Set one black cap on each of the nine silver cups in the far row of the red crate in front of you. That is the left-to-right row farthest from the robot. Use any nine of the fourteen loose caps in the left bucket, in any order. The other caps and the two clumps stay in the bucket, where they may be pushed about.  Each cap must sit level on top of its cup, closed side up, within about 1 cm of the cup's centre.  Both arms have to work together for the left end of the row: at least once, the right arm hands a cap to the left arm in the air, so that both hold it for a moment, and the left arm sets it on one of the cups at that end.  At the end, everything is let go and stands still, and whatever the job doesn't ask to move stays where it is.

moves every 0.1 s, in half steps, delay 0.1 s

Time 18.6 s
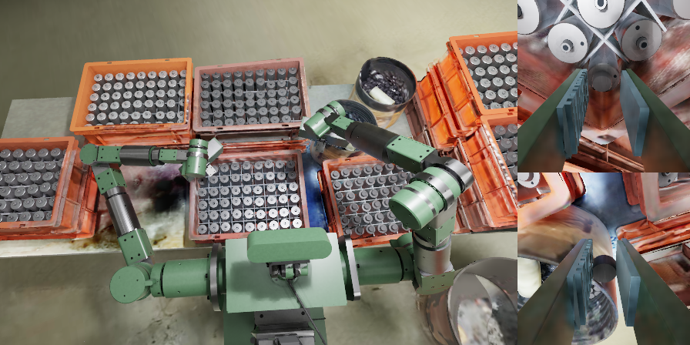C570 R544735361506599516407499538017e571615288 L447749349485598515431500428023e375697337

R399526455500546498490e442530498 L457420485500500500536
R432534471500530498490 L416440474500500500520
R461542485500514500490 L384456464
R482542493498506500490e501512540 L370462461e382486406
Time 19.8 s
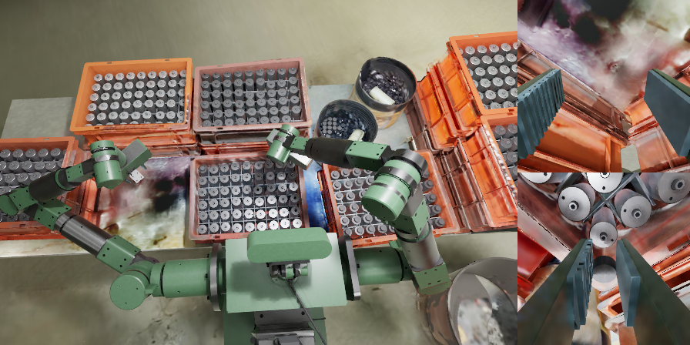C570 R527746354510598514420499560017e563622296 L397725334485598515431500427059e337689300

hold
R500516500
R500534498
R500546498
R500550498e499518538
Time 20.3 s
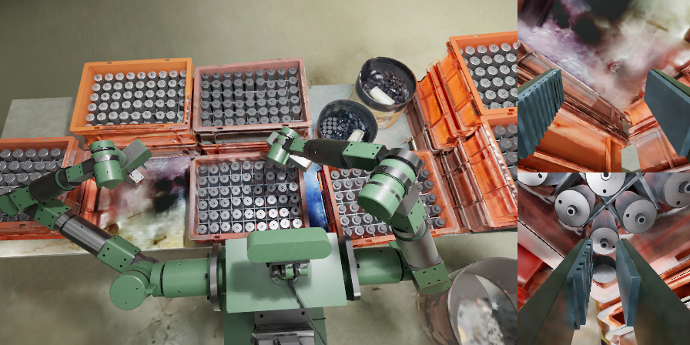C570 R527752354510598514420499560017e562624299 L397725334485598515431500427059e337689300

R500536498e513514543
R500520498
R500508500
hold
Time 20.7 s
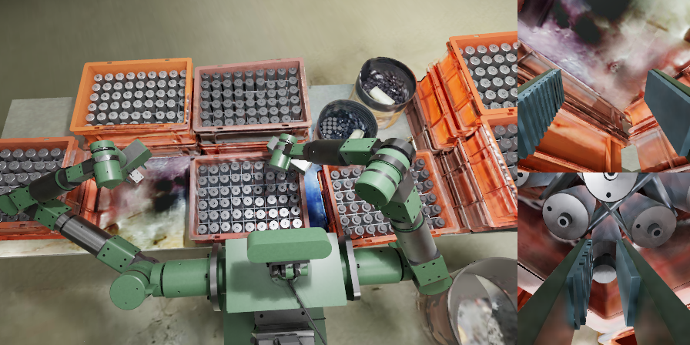C570 R527758354510598514420500560017e562626304 L397725334485598515431500427059e337689300

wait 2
R498506500
R498512502
R500514502
R500516502e518508533
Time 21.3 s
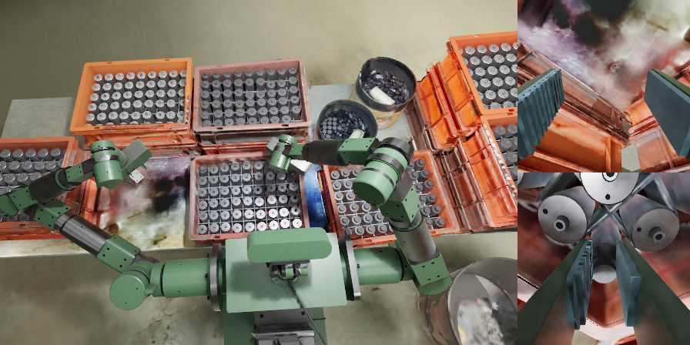C570 R527760354510598514420500560017e562627305 L397725334485598515431500427059e337689300

R500510500500500500514e522506532
R498502498500500500506
hold
hold
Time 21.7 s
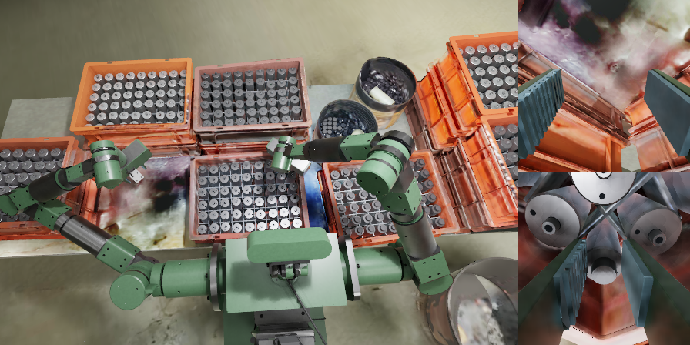C570 R526761355510598514420499560023e563628308 L397725334485598515431500428059e337689300

hold
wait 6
R500484500
R500468500
R496440498e544476499
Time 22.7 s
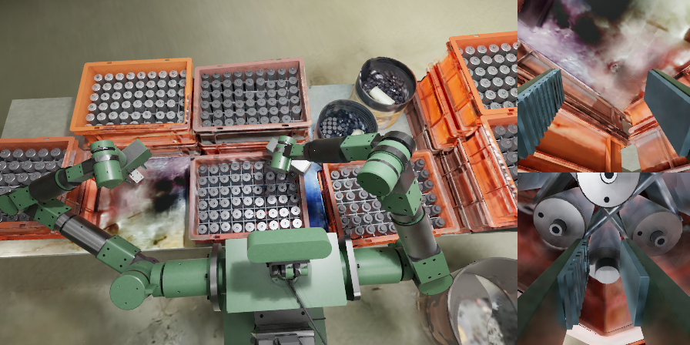C570 R527759354511598514420501560023e566626308 L397725334485598515431500428059e337689300

R496418496e557470494
R508418505500496502500
R521424509500490502500
R558444526502472502500
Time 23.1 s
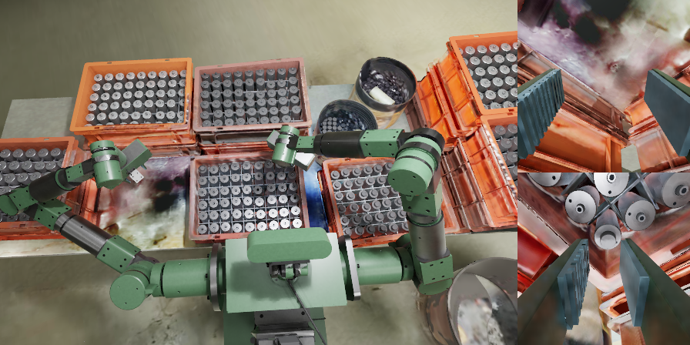C570 R529742354510599514418501557023e579621307 L397725334485598515431500428059e337689300

R590462540502456500500
R605466551500450502500
R613470556500446502500
R612476566500448500500e627506518
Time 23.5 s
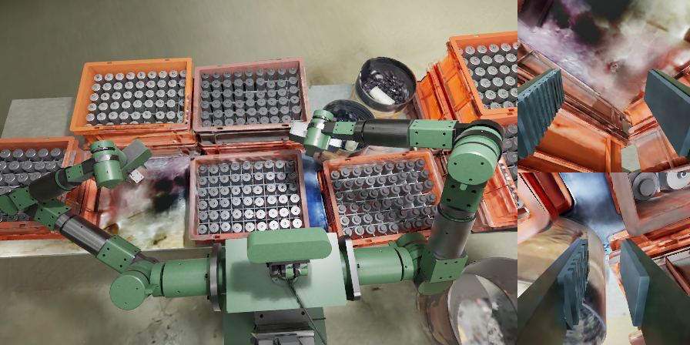C570 R550734364504598518402500520023e603618310 L397725334485598515431500428059e337689300

R607480575500450502500e617516518
R601502581500448502500
R595518584500444502500
R578552567500448502500
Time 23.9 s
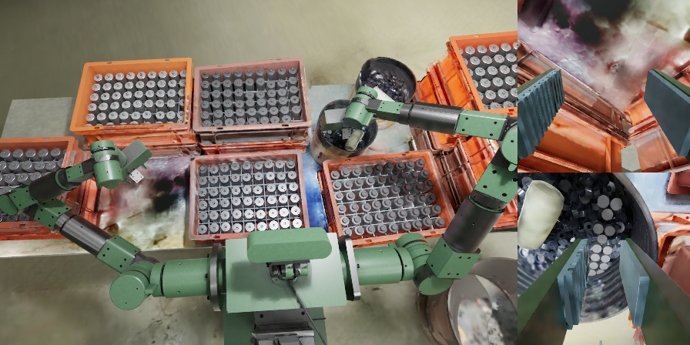C570 R572734381496598518403501477023e626624316 L397725334485598515431500428059e337689300

R563582552500454502500e559558550
R540576533498464500500e527542540
R525560520498476500500
R511550515500488500500
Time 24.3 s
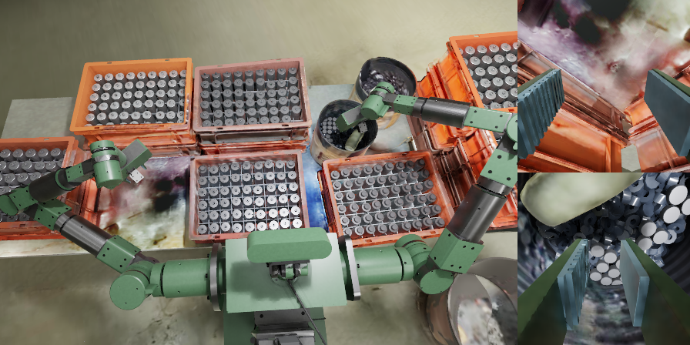C570 R581748389491598515413500450023e637634325 L397725334485598515431500428059e337689300

R503546510
R500540506
R498534506
R498518504
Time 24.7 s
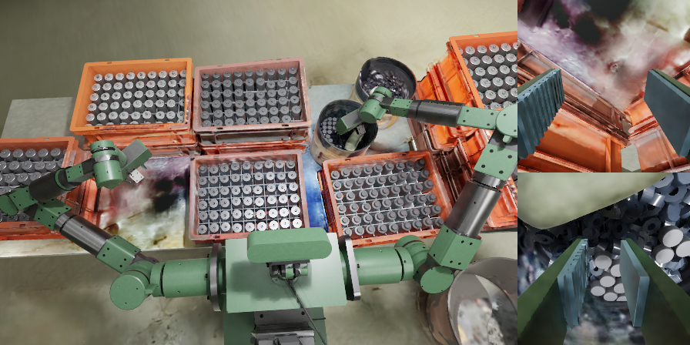C570 R582757391491598515414500449023e637638329 L397725334485598515431500428059e337689300

R500504500
hold
hold
R500510504
R499522508
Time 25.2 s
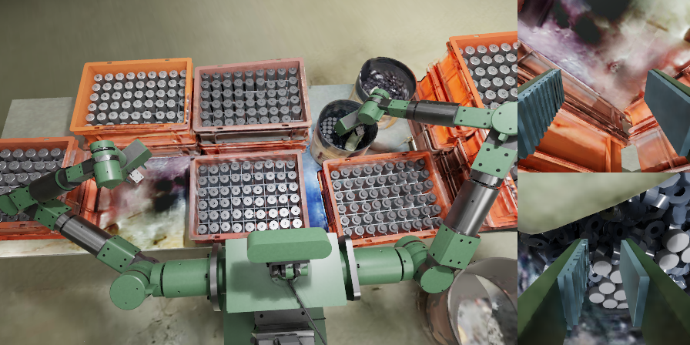C570 R582758391491598515414500450023e636639331 L397725334485598515431500428059e337689300

R498528506
R498528506
R498520506
R498512506
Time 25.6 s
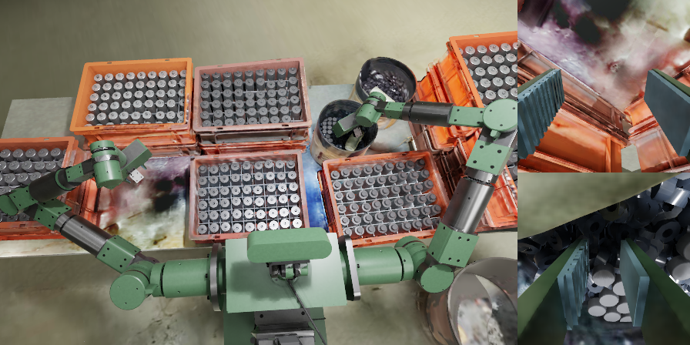C570 R581764392491598515414500449023e635641334 L397725334485598515431500428059e337689300

R493504510
R491500511
R496500506
hold
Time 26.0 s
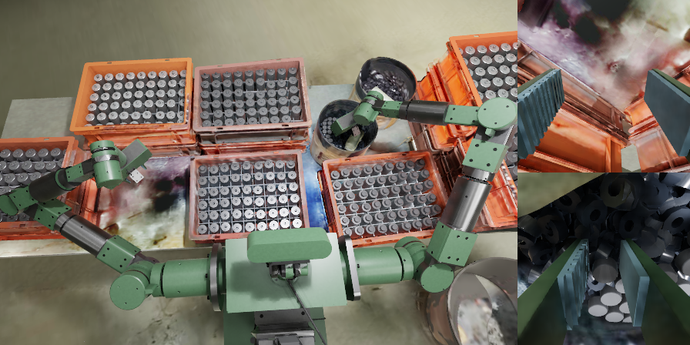C570 R580764394491598516413500450023e634642335 L397725334485598515431500428059e337689300

hold
hold
R500500500500500500477
R500500500500500500477
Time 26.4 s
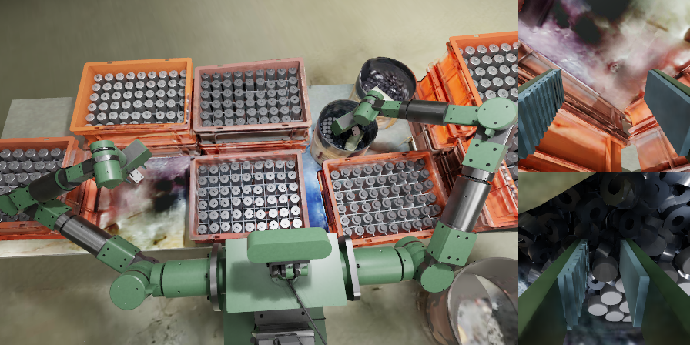C570 R580764394491598516413500450017e633642335 L397725334485598515431500428059e337689300

R498500500500500500484
R500500500500500500484
R500500500500500500484
R502484498
R502468496
R499450490
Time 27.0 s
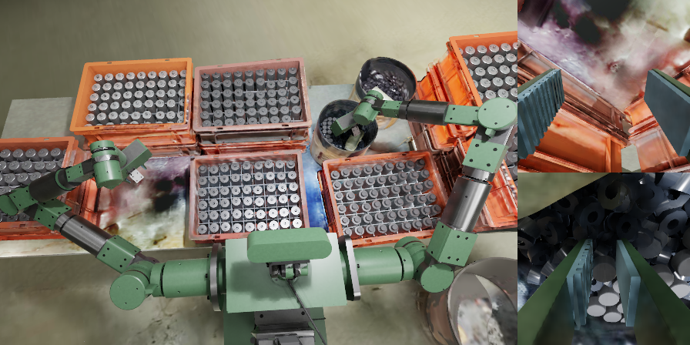C570 R580762393492599515414500450017e634640333 L397725334485598515431500428059e337689300

R497436484
R486412473502496502490
R473394460502492502490
R454400445500492502490e480438435
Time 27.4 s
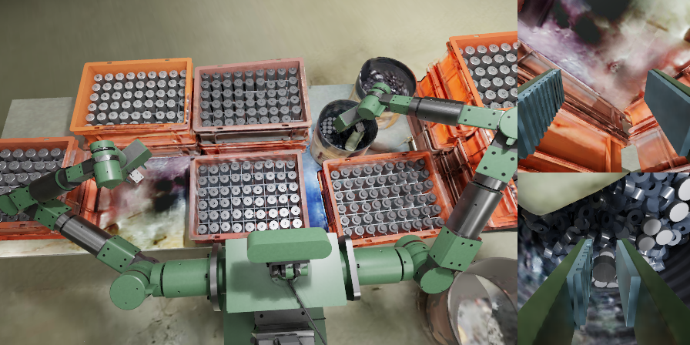C570 R577744387490598515415500447017e635633324 L397725334485598515431500428059e337689300

R438412432500492502490e466438436
R417452422502492502490
R401486419502492502490
R388502432500492502490
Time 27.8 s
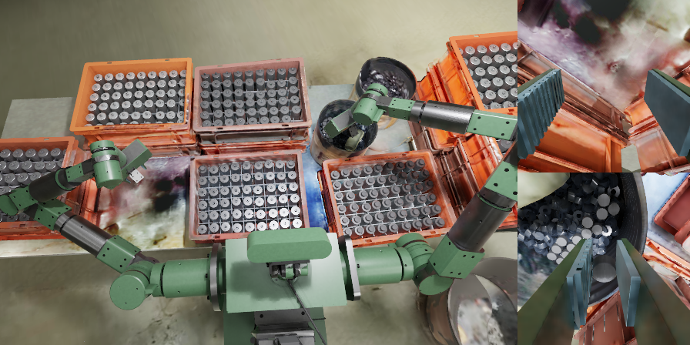C570 R560733371488598514418498443017e626623315 L397725334485598515431500428059e337689300

R381506448500490502490e393474489
R374508462500490502490e380482492
R369510473502492500490
R369510477502492500490
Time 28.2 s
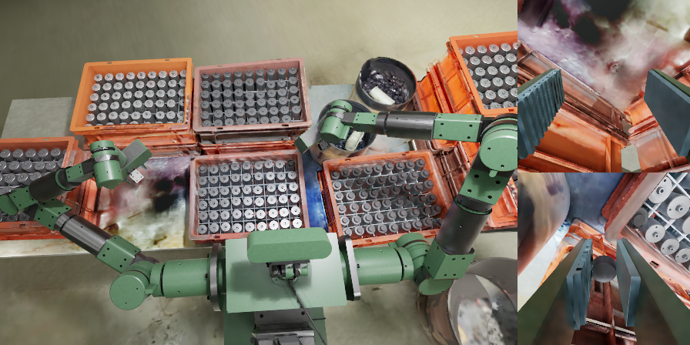C570 R533733362485598514422497438017e605620313 L397725334485598515431500428059e337689300

R369512475500490500490
R367512475500492502490
R367510477500492502490e390524495
R369510477500490500490e392530495
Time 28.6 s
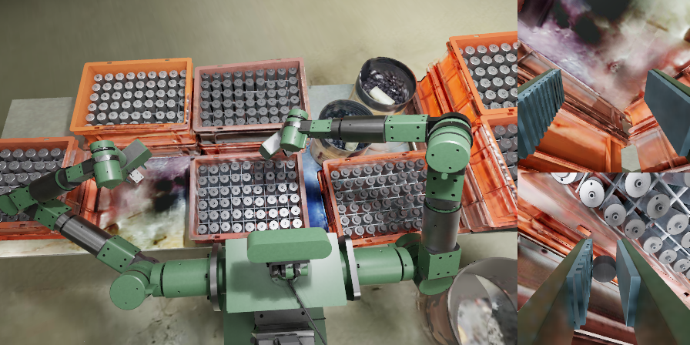C570 R505735358483598514426496433017e583624315 L397725334485598515431500428059e337689300

R369510477500492502490
R367512475500492502490
R369512475500492500490
R377512478500492502490
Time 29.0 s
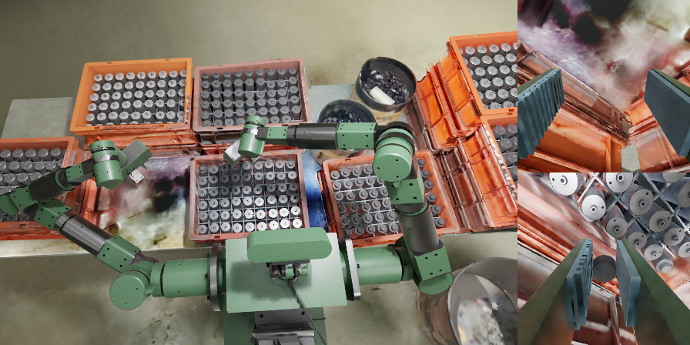C570 R476737354481597513430496429017e563635317 L397725334485598515431500428059e337689300

R383514476498492502490
R419528485
R451542487
R476544492
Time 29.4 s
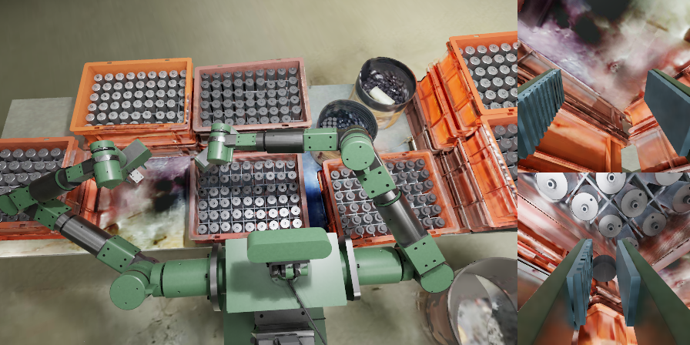C570 R458742350481597512433495426017e553650325 L397725334485598515431500428059e337689300

R492538495
R500522498
hold
hold
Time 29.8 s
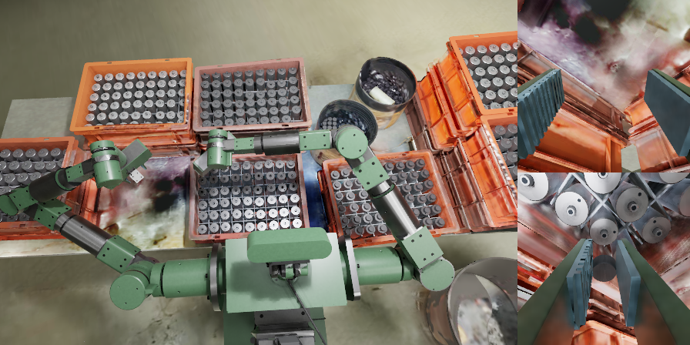C570 R457747350480597511433495426017e552658331 L397725334485598515431500428059e337689300

hold
R498514496
R498530494
R498542494
R498546496
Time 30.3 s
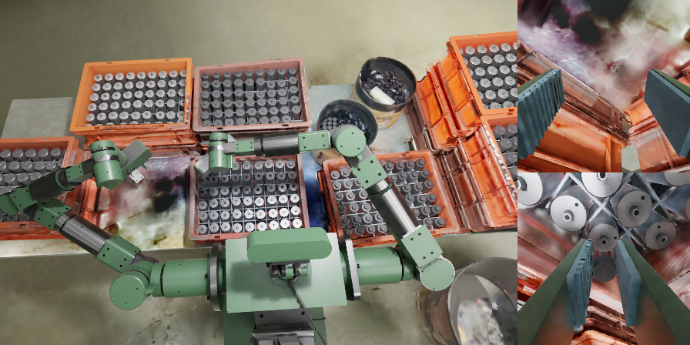C570 R457752349480597511433495426017e552661333 L397725334485598515431500428059e337689300

R500534498
R500520498
R500508498
hold
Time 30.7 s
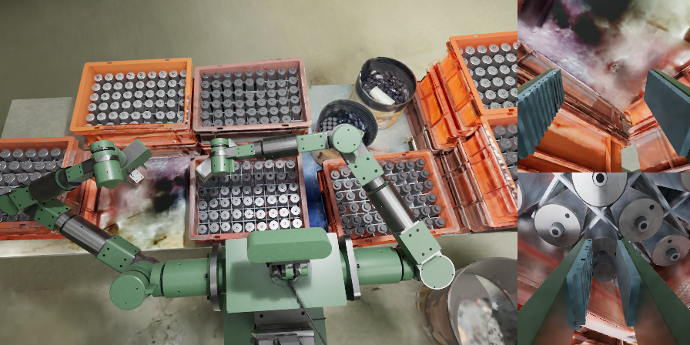C570 R457757349480597511433495426017e552666335 L397725334485598515431500428059e337689300

hold
hold
R500506502
R500512502
R500514500
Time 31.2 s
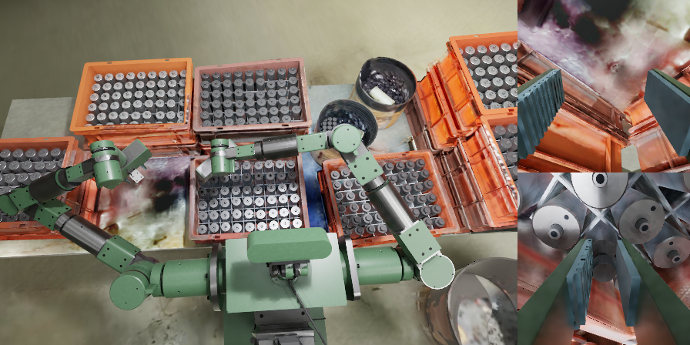C570 R457759349480597511433495426017e552667336 L397725334485598515431500428059e337689300

R502514500
R502508500500498500514
R500502500500498500506e503512508
Re504510506
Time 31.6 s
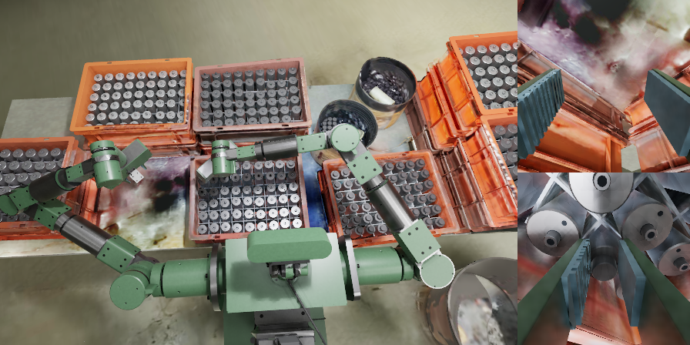C570 R457760349480597511433495426025e552668337 L397725334485598515431500428059e337689300

hold
hold
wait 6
R500484498
R502468498
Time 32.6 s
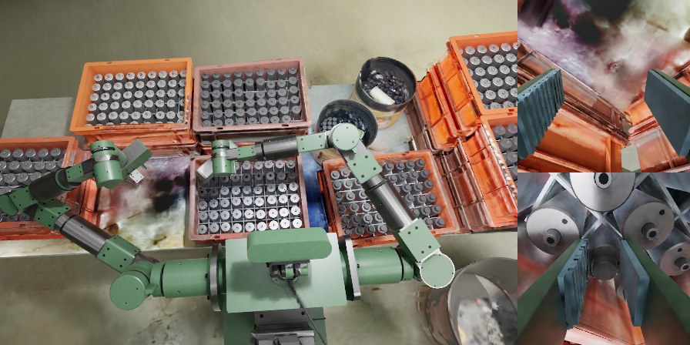C570 R457760349480597510433494426023e553668337 L397725334485598515431500428059e337689300

R504440498
R504418498
R522418501
R542426505
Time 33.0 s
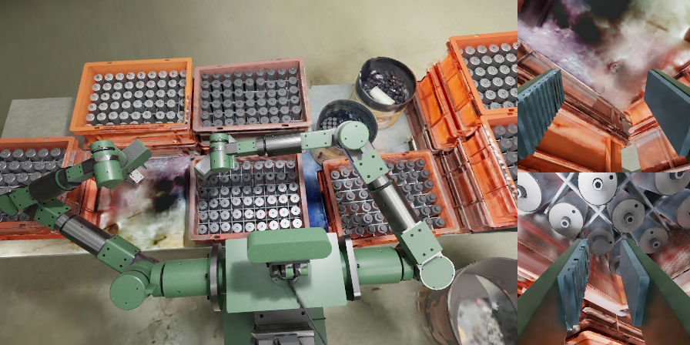C570 R459745348480597510433494426023e558661337 L397725334485598515431500428059e337689300

R581452515
R615478524502502498500
R630486531e615438512
R632488529e616436500
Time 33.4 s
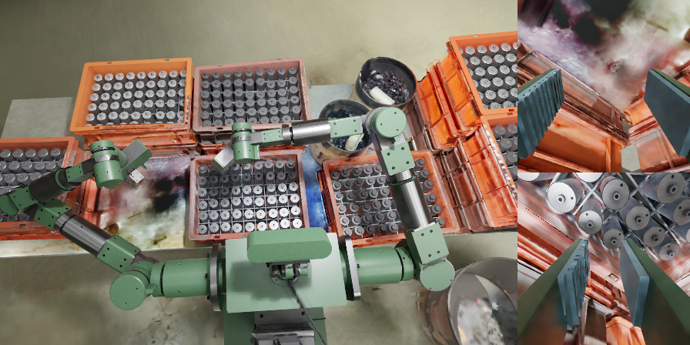C570 R481738351481598511433495426023e576651339 L397725334485598515431500428059e337689300

R632486529500502498500
R632488529
R632488529500502498500e612454479
R633488527e609452465
